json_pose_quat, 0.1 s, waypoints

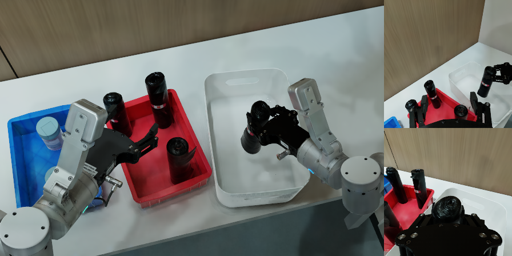R 621 -184 221, 84 37 -41, 40 -92 0, 31. L 574 64 365, 75 -59 -31, -62 -79 0, 70. Camera 193 42 1055, 45 -9 -89, -20 -98 0
{"right": {"position": [0.621, -0.184, 0.221], "rotation": [0.110, -0.821, -0.173, -0.532], "gripper": 0.031}, "left": {"position": [0.574, 0.064, 0.365], "rotation": [0.193, 0.766, -0.263, 0.555], "gripper": 0.070}}

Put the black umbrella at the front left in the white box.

{"right": {"position": [0.621, -0.184, 0.181], "rotation": [0.123, -0.821, -0.189, -0.525], "gripper": 0.015}, "left": {"position": [0.575, 0.063, 0.365], "rotation": [0.194, 0.765, -0.263, 0.555], "gripper": 0.071}}
